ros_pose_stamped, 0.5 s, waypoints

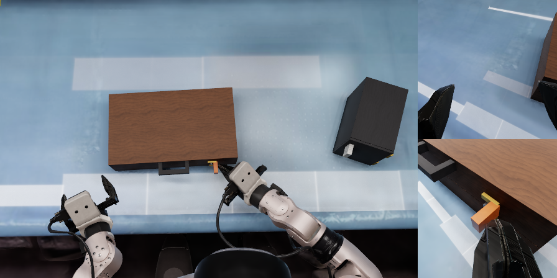R 274 1 48, 61 66 -44, 74 -67 1, 0. L 220 296 96, 78 41 -47, 46 -89 1, 83. Camera 98 33 940, 27 0 -96, 0 -100 0
right_pose: {position: {x: 0.2745, y: 0.0006, z: 0.0477}, orientation: {x: -0.774, y: -0.346, z: -0.487, w: 0.211}}
right_gripper: {position: 0.0000}
left_pose: {position: {x: 0.2200, y: 0.2957, z: 0.0964}, orientation: {x: -0.831, y: -0.206, z: -0.502, w: 0.121}}
left_gripper: {position: 0.0830}

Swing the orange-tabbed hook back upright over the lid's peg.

right_pose: {position: {x: 0.2567, y: -0.0341, z: 0.0577}, orientation: {x: -0.777, y: -0.333, z: -0.493, w: 0.206}}
left_pose: {position: {x: 0.2199, y: 0.2956, z: 0.0964}, orientation: {x: -0.831, y: -0.207, z: -0.502, w: 0.121}}
left_gripper: {position: 0.0836}
